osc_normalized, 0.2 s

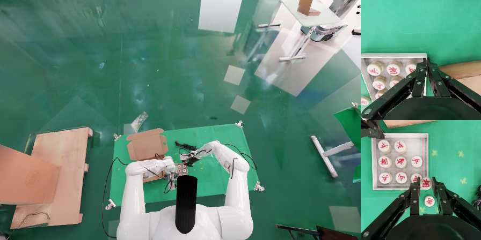R 406 -40 52, 2 42 -91, 100 0 2, 24. L 300 74 19, -3 1 -100, 0 100 1, 2. Camera 55 0 1442, 48 -2 -88, -7 -100 -2

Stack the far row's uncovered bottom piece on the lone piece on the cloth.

[0.021, -0.078, -0.004, 0.003, 0.000, 0.004, 0.60, 0.000, 0.000, 0.000, 0.000, 0.000, 0.000, 1.00]
